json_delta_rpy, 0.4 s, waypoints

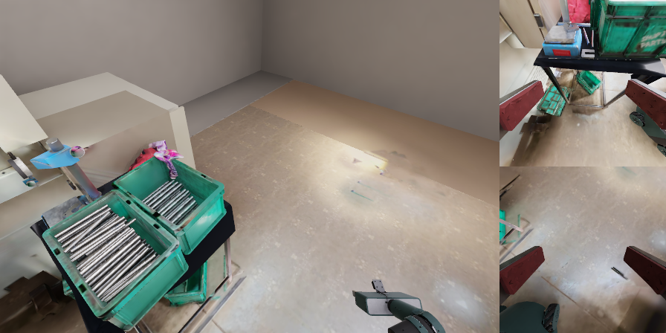R 562 -413 -190, 50 -3 -87, -2 -100 2, 86. L 471 689 120, 66 -44 -60, -56 -83 0, 86. Base. Head 0 42. Camera 304 -1 638, 74 0 -67, 0 -100 0

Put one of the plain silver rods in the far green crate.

{"right": {"rotation": {"roll": 0.0, "pitch": 0.0, "yaw": 0.1}}, "left": {"position": {"x": -0.2, "y": 0.1, "z": -0.1}}, "base": {"forward": 17.8, "left": -8.7, "turn_left": -1.9}}
